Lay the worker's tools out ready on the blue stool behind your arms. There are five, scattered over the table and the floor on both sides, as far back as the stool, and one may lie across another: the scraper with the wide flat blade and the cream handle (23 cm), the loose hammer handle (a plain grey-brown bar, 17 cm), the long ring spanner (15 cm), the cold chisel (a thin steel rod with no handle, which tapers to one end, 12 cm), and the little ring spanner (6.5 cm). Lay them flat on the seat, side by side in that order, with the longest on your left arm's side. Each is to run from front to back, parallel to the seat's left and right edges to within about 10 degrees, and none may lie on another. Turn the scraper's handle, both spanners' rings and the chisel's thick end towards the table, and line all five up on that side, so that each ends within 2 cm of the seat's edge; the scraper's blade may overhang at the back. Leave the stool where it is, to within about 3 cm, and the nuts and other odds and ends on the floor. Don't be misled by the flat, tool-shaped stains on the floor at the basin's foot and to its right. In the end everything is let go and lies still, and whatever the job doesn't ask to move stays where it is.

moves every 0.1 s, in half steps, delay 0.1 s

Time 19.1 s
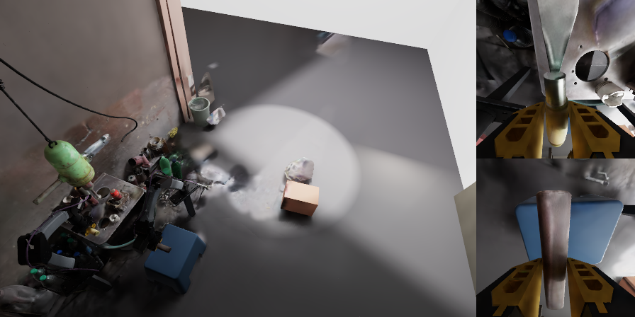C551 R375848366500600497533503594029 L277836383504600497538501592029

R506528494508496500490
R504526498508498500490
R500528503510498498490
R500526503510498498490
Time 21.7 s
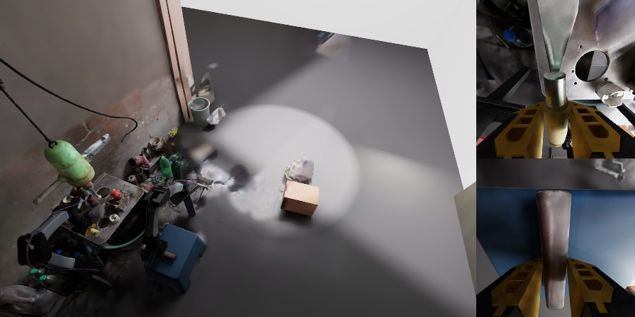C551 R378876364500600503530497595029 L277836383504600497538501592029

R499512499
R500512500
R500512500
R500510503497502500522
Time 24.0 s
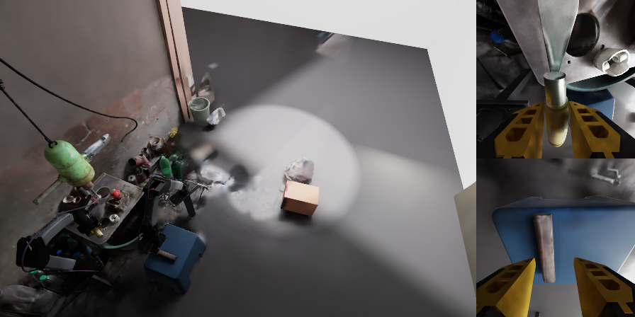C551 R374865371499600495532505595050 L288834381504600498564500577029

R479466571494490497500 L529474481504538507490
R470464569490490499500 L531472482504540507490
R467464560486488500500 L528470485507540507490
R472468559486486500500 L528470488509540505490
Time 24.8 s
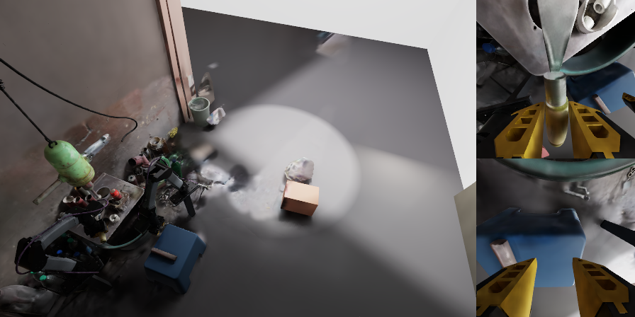C551 R368863399503600498530501595046 L299832377502600497587500550029

R473478563487486502500 L530474495509542503490
R475482564487486502500 L530476495509540503490
R477484564489486503500 L531480494507542504490
R479486566489484503500 L532484495507542504490
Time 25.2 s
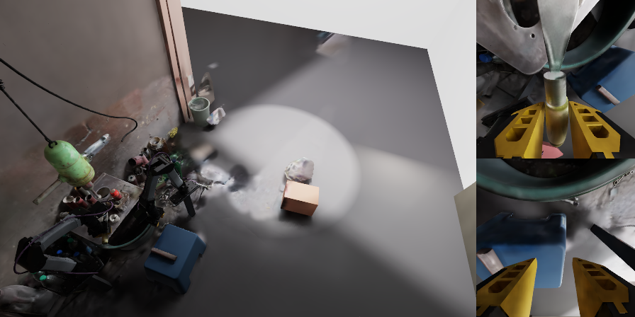C551 R365862413505600497529501596046 L305830376502600499595499533029

R479488566489484503500 L531486496507542504490
R482490568490486504500 L531492496504542504490
R486492570490486504500 L534494499504542504490
R489494570490486504500 L535496501504542504490
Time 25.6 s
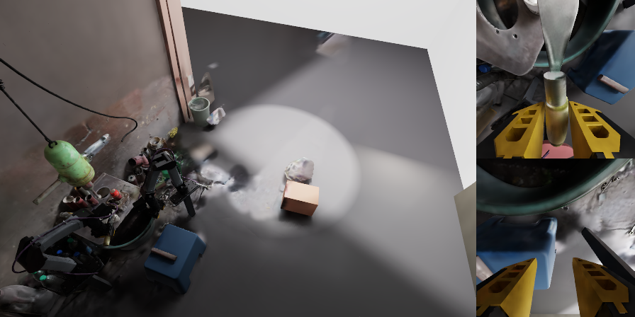C551 R363863427507600497529501596046 L310830374501600499599499514029

R492496570492486506500 L537498502506542503490
R493500571492486506500 L537498505507542501490
R496502571493486507500 L538498506508542500490
R496504571493486507500 L543500510508542500490
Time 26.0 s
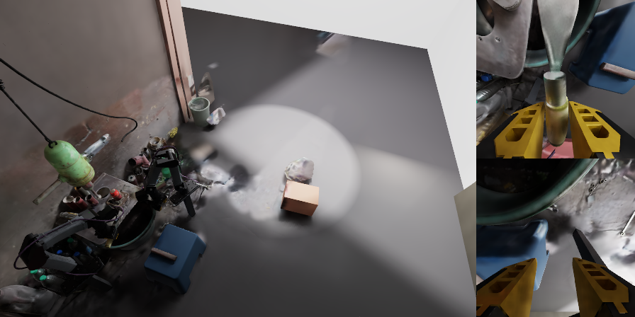C551 R363864441509600496530501595046 L315832371500600496600500494029

R499506571493486510500 L547500512510542498490
R497508572493486510500 L548502513508542497490
R500512572495484511500 L548502510510542496490
R499516574497484511500 L550502512510542496490
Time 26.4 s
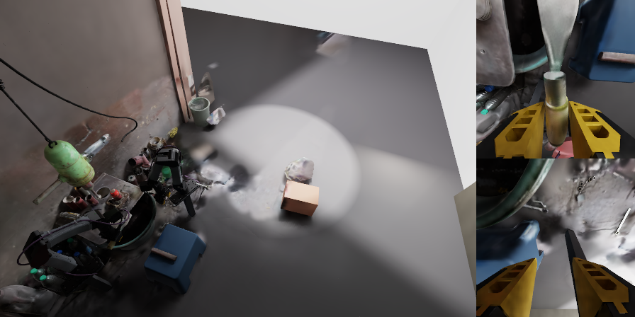C551 R366867454510599494533503594046 L320833370498600496597500475029

R502518574499482513500 L551502510510544496490
R506522575500482511500 L551504510508544497490
R512528578503482508500 L551504510508542497490
R516532579504482507500 L553504509507542496490
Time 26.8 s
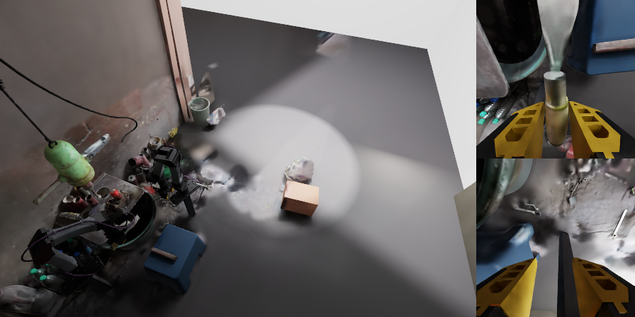C551 R369870466508599490535506594046 L326835369498600496590500457029

R517534580506482508500 L553504509508542494490
R517536583509482508500 L552506506508544494490
R520536583509480508500 L552506506507544496490
R522538584510480507500 L554506504507544496490
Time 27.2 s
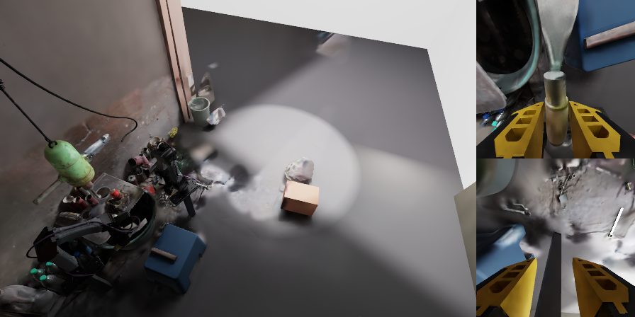C551 R375876476508599489537508593046 L332838368497600495581500441029

R526538586512480508500 L555506506507544496490
R526540589513480507500 L554506504507544496490
R525540593514480508500 L554508504507544496490
R523540597514480508500 L554508504507544496490
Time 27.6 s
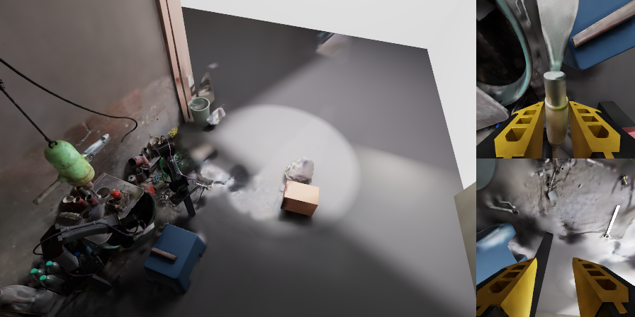C551 R383884486507599487537509593046 L339841366496600495566499425029

R522540601516482507500 L554508502507544496490
R526540600516482507500 L554508502507544496490
R532542597516482504500 L554508502507544496490
R537542591514484503500 L554510502507544496490
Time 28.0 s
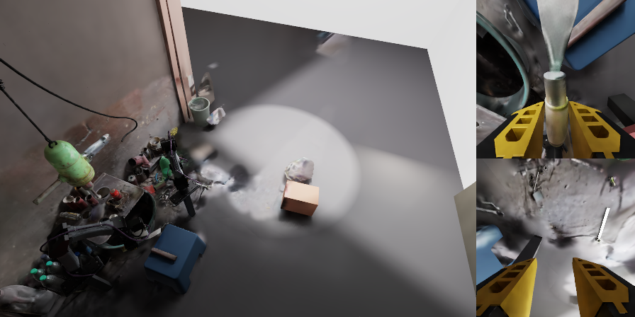C551 R388891498504599490536508593046 L345843365495600496550498413029

R540544591513484501500 L554510502507544496490
R542542590513484501500 L554510502507544496490
R544544587511484500500 L552510500507544496490
R546544582510484501500 L554510499507544496490
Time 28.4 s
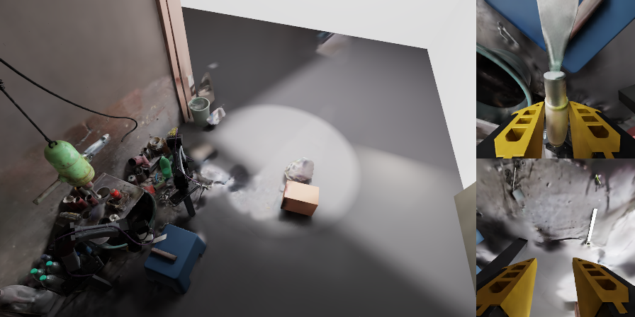C551 R394898507502600493534506594046 L350846364495600496535498406029

R547546578508486500500 L554510499506544497490
R547546575508486500500 L555510497506546497490
R547546572507488498500 L554510499506546497490
R547548570506488500500 L551510496506546497490
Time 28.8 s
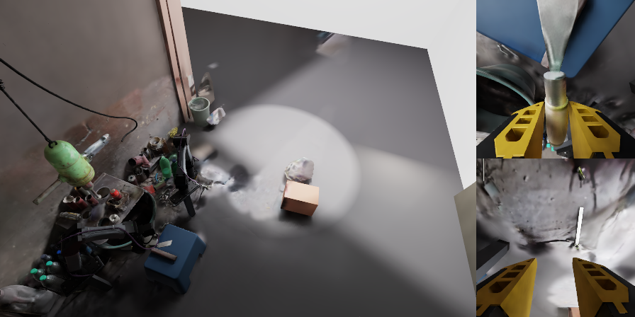C551 R402907519501600496532503595046 L358848362494600497513498401029

R547552567506488500500 L551510496506544497490
R544554556504488498500 L549510495506542497490
R536552543503490500500 L545510496506540497490
R528542535500490500500 L540506496504534496490
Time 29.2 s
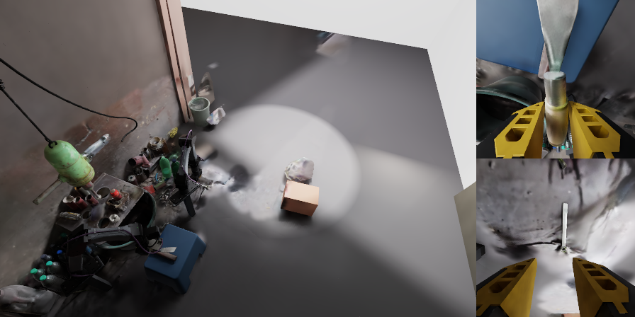C551 R408916528501600498531501595046 L363851361494600499495498400029

R520538528503492500500 L537504499504530496490
R515532522501492499500 L534504499504526496490
R512532511500494500500 L533504501506524497490
R510528512 L530504498506522497490
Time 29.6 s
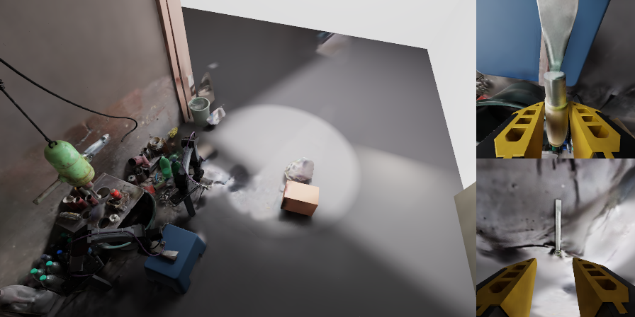C551 R410921531501600498529501596046 L366852361494600499484498401029

R512524514 L527502498506520497490
R512518517 L523500499506516497490
R510510515 L525500499506518497490
R507506513 L528502499506520497490
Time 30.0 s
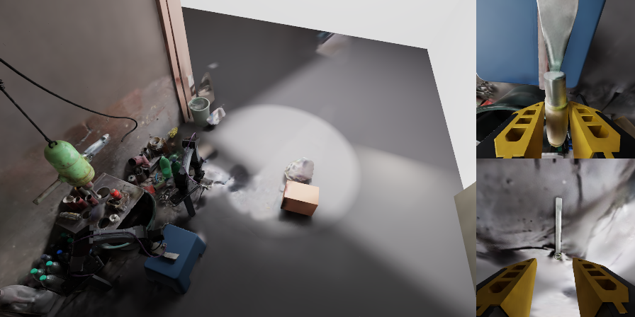C551 R411924531501600498529502596046 L368853360494600500478499402029

R507504513 L531504496504522498490
R506504511 L525504497503518497490
R507504513 L521500498503514497490
R504504510 L514498500504510498490
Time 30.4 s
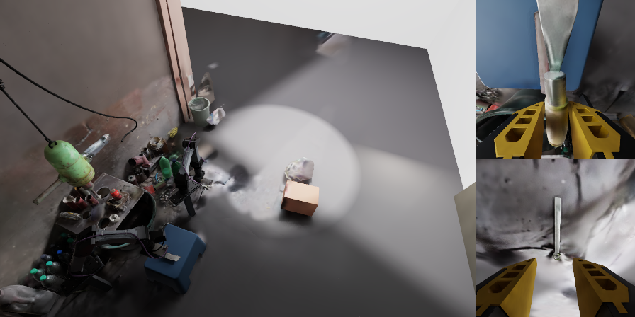C551 R411924532501600498529501596046 L370854360494600500472499404029

R503502506 L514498500504508498490
L514498500503506497490
L513498498504506498490
L511498500503506497490
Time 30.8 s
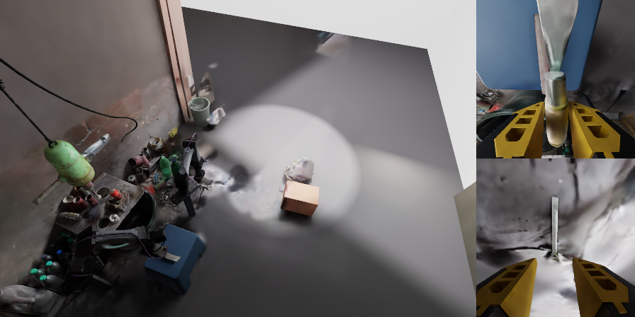C551 R412924533501600499527501596046 L371854360494600501471499404029

L508498500
L504500501
L503500503
hold
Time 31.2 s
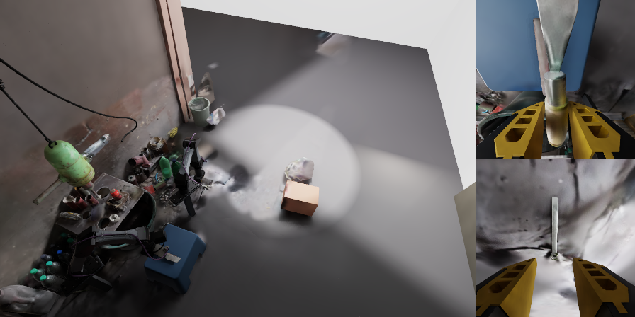C551 R412924533501600499527501596046 L372854360495600502468500405029

hold
hold
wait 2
R501516499 L497510489
R501532496 L494522478
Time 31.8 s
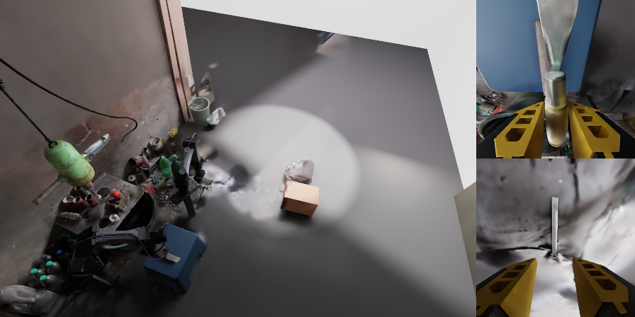C551 R412925533501600499527501596046 L372854360496600502468501405029

R501554496500504500500 L489542462499502501490
R501566493 L480560451
R503564500 L478572454
R502558504 L482580461
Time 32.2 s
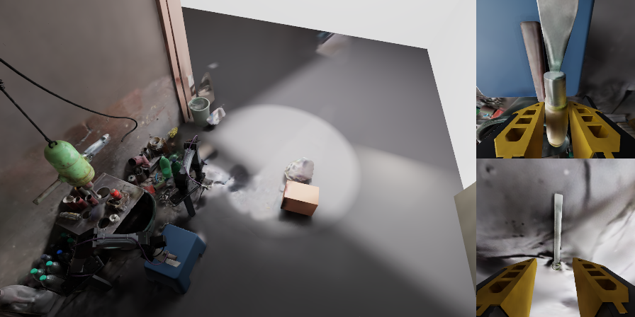C551 R412935531501600498528502596046 L371860354495600502464501407029

R503540508 L490584476
R503528508 L493582487500494500490
R502520507 L496568493501494499490
R502520504 L494554494
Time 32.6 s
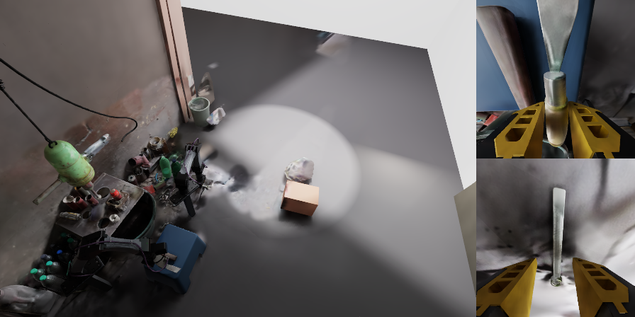C551 R412941532501600498528501596046 L370871351495600502465500406029

R501514501 L493540496
R501506499 L491530495
R501506499 L489522495
R500506497 L484516493499496504490
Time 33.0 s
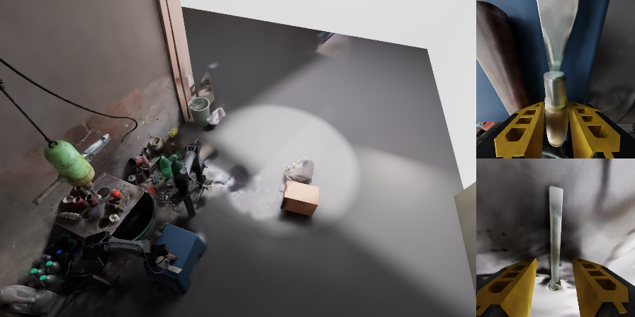C551 R412943532501600499528501596046 L372876351497600503465502406029

R501506499 L480514492499496504490
R501506499 L480512492499496504490
R501506499 L479512493497496506490
R500506497 L479512493497496506490
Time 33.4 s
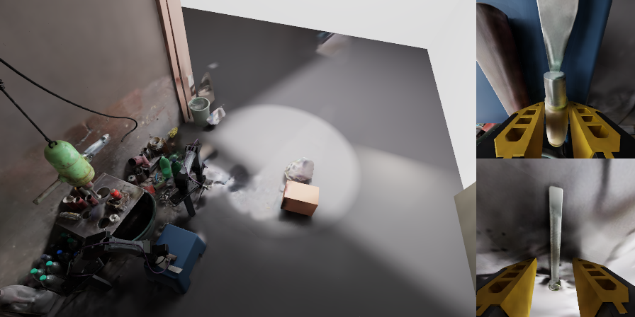C551 R412943532501600499528501596046 L372876351498600503465502406029

R501506499500504500460 L481508493499496504523
R501506499500504500460 L486506495499496504523
R500506503501504499474 L494502497500498503521
R501504501501504499490
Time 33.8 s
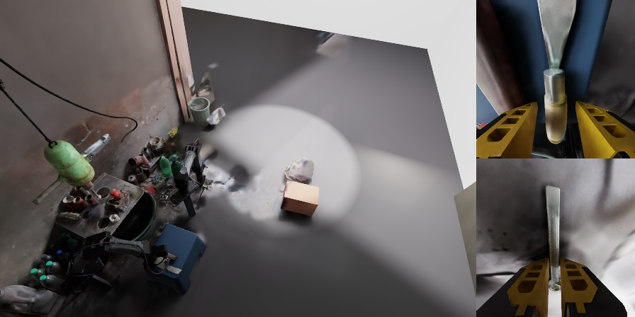C551 R412943532501600498528501596011 L370877351496600503467501406050

R501504501503502500490
R499504501503502500490
R500504500
R500504500
R500504497 L507478501501500496500
R500504497 L518456504503500489500
R500478500 L512416508504494484500
R499450499 L505378513504486479500
